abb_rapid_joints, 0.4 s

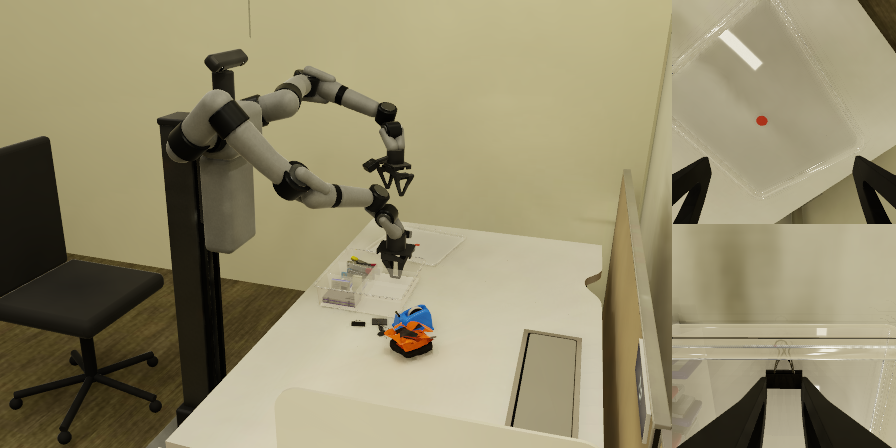R joints -39 -14 -64 -54 -20 52 -57, 450 142 22, -2 13 -99, 100 2 -2, 22. L joints -18 97 -19 -110 -16 -41 -64, 362 413 196, 0 0 -100, -71 70 0, 89. Camera 943 -1638 850, -34 88 -34, 93 36 0
T_ROB_R: MoveAbsJ [-39.0,-13.9,-64.2,-54.4,-20.3,52.1,-57.0], vmax, fine, tool0;
T_ROB_R: g_MoveTo 21.6;
T_ROB_L: MoveAbsJ [-18.3,97.1,-18.6,-109.6,-16.3,-41.0,-64.5], vmax, fine, tool0;
T_ROB_L: g_MoveTo 89.3;

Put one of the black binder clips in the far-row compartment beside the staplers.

T_ROB_R: MoveAbsJ [-38.7,-14.4,-63.7,-53.3,-21.2,50.7,-56.3], vmax, fine, tool0;
T_ROB_R: g_MoveTo 15.4;
